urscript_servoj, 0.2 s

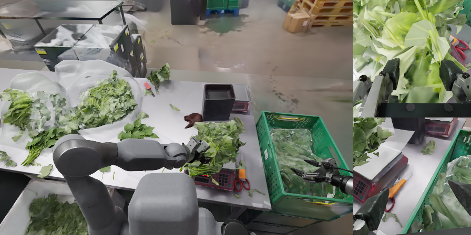R joints -152 36 140 89 55 -30 -78, 301 -580 290, 72 39 -58, 48 -88 0, 88. L joints 86 82 -84 -119 -156 7 -12, 384 -176 231, 42 -57 -70, -81 -58 -1, 49. Camera -87 -42 1065, 66 4 -75, 2 -100 -3
servoj([-2.6460, 0.6197, 2.4385, 1.5556, 0.9526, -0.5245, -1.3631]) # right
rq_move(0) # right
servoj([1.4986, 1.4374, -1.4619, -2.0846, -2.7206, 0.1258, -0.2061]) # left
rq_move(113) # left

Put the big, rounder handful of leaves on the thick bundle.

servoj([1.5721, 1.4247, -1.4842, -2.0935, -2.6852, 0.1086, -0.2519]) # left
rq_move(237) # left
